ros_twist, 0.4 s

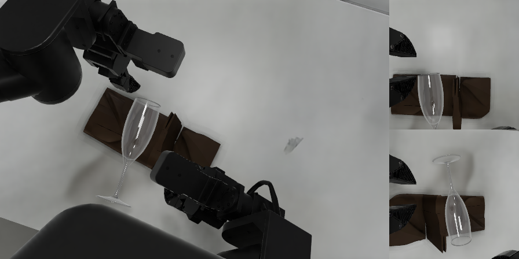R 186 52 122, 8 49 -87, 99 -17 -1, 30. L 348 183 156, 0 -17 -99, -99 10 -2, 30. Camera 144 4 966, 17 6 -98, 31 -95 0

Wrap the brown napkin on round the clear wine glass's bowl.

right_twist: {linear: {x: 0.015, y: 0.015, z: -0.006}, angular: {x: 0.07, y: -0.04, z: -0.09}}
right_gripper: {position: 0.030}
left_twist: {linear: {x: 0.000, y: 0.000, z: 0.000}, angular: {x: 0.00, y: 0.00, z: 0.00}}
left_gripper: {position: 0.030}
